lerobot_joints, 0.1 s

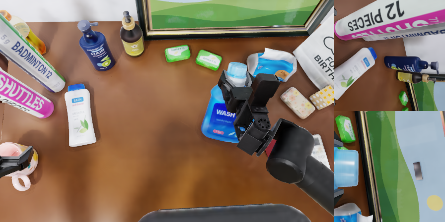R joints 1 -43 35 -128 -55 14 -52, 438 -157 159, 91 4 -42, -2 -99 -14, 62. L joints 48 19 54 -139 21 39 -53, 258 425 196, 74 -33 -59, -40 -92 1, 107. Camera 154 43 827, 26 0 -97, -1 -100 0
{"right_j1.pos": 1.0, "right_j2.pos": -42.9, "right_j3.pos": 35.1, "right_j4.pos": -127.7, "right_j5.pos": -55.3, "right_j6.pos": 13.6, "right_j7.pos": -52.2, "right_grip.pos": 58, "left_j1.pos": 47.5, "left_j2.pos": 18.7, "left_j3.pos": 54.2, "left_j4.pos": -138.8, "left_j5.pos": 21.4, "left_j6.pos": 39.4, "left_j7.pos": -53.2, "left_grip.pos": 100}

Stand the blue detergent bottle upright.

{"right_j1.pos": 4.2, "right_j2.pos": -41.7, "right_j3.pos": 37.4, "right_j4.pos": -127.6, "right_j5.pos": -43.6, "right_j6.pos": 5.8, "right_j7.pos": -53.2, "right_grip.pos": 20, "left_j1.pos": 47.5, "left_j2.pos": 18.7, "left_j3.pos": 54.2, "left_j4.pos": -138.8, "left_j5.pos": 21.4, "left_j6.pos": 39.4, "left_j7.pos": -53.2, "left_grip.pos": 100}
